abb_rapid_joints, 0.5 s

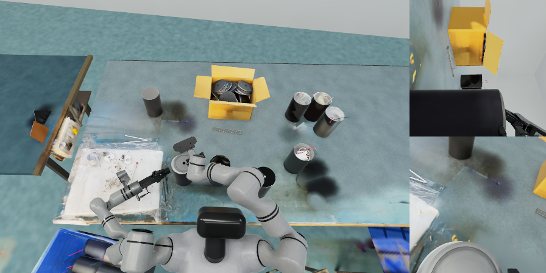R joints -38 -91 -16 -65 -51 -45 232, 427 84 179, 53 6 -84, 41 -89 20, 0. L joints -6 -110 48 64 75 100 -176, 353 215 170, 55 -84 0, 0 -1 100, 18. Camera -82 45 1189, 53 0 -85, 2 -100 2
T_ROB_R: MoveAbsJ [-38.4,-91.0,-16.5,-64.7,-51.4,-44.8,232.4], vmax, fine, tool0;
T_ROB_R: g_MoveTo 0.0;
T_ROB_L: MoveAbsJ [-5.6,-109.5,47.7,64.2,75.1,100.0,-175.7], vmax, fine, tool0;
T_ROB_L: g_MoveTo 18.4;

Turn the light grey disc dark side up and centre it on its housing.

T_ROB_R: MoveAbsJ [-37.5,-93.4,-15.5,-61.6,-50.6,-46.6,232.7], vmax, fine, tool0;
T_ROB_L: g_MoveTo 19.0;
